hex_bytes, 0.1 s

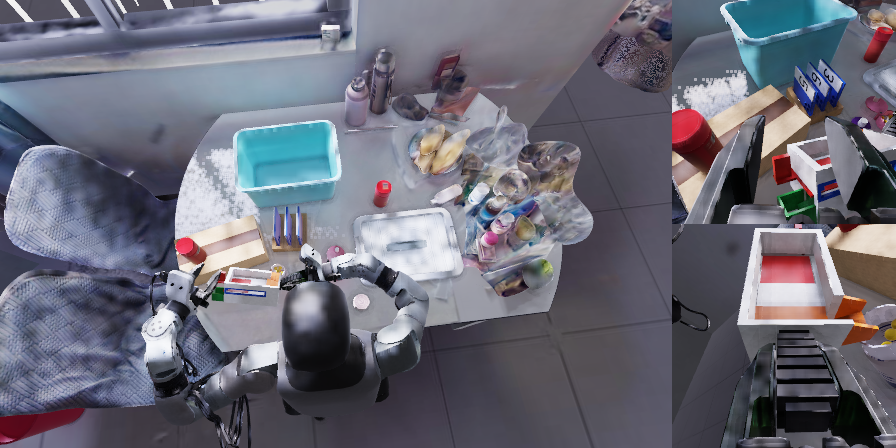R -137 936 207, -96 17 -24, -6 67 74, 22. L -301 816 213, 35 38 85, 92 0 -38, 40. Camera 1068, -1 93 37, 100 1 0

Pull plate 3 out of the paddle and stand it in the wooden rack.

8007FE805800800800FFF800800800800800800820
